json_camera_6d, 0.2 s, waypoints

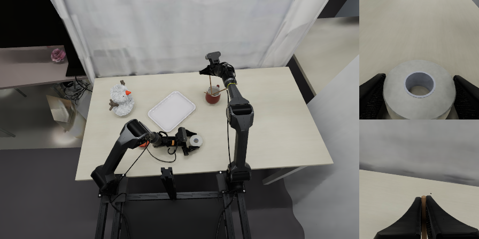R 174 -304 1140, -21 -34 92, 96 -24 13, 4. L 90 122 1092, 94 2 35, 16 86 -48, 74. Camera 1041, -1 -48 -88
{"right": {"position": [0.174, -0.304, 1.140], "rotation": [-0.172, -0.908, -0.381, 0.962, -0.238, 0.133], "gripper": 0.004}, "left": {"position": [0.090, 0.122, 1.092], "rotation": [0.317, -0.505, -0.803, 0.159, 0.863, -0.480], "gripper": 0.074}}

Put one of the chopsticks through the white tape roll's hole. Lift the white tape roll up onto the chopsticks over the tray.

{"right": {"position": [0.174, -0.305, 1.142], "rotation": [-0.173, -0.906, -0.387, 0.962, -0.240, 0.131], "gripper": 0.000}, "left": {"position": [0.089, 0.120, 1.090], "rotation": [0.324, -0.510, -0.797, 0.158, 0.859, -0.486], "gripper": 0.033}}
